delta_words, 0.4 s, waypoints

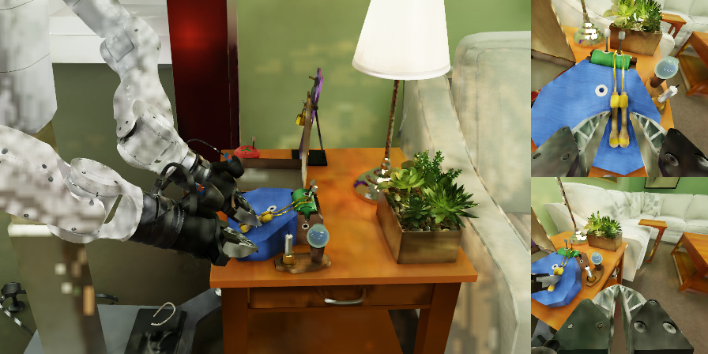R -28 530 696, 78 53 33, 39 0 -92, 7. L -24 617 923, 71 70 12, 25 -8 -97, 32. Camera 681, 0 49 87, 100 0 0

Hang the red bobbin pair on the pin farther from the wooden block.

L left 3 up 6 away 1 tipaway 0
